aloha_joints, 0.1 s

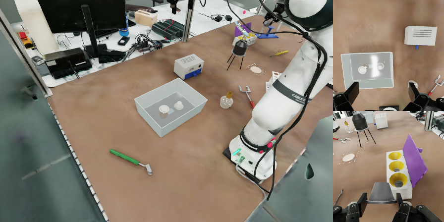R joints -65 48 50 -99 16 112 -106, 603 -585 172, 1 82 -57, 98 -11 -15, 56. L joints -1 0 2 -89 -2 86 3, 541 537 486, -3 -4 -100, -3 -100 5, 89. Camera -57 1133 788, 48 -45 -76, -62 -78 7
[-0.020, 0.002, 0.032, -1.552, -0.030, 1.506, 0.059, 1.00, -1.132, 0.833, 0.875, -1.721, 0.284, 1.952, -1.854, 0.63]

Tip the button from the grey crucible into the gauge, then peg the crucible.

[-0.020, 0.002, 0.032, -1.552, -0.030, 1.506, 0.059, 1.00, -1.182, 0.830, 0.853, -1.673, 0.263, 1.887, -1.883, 0.18]
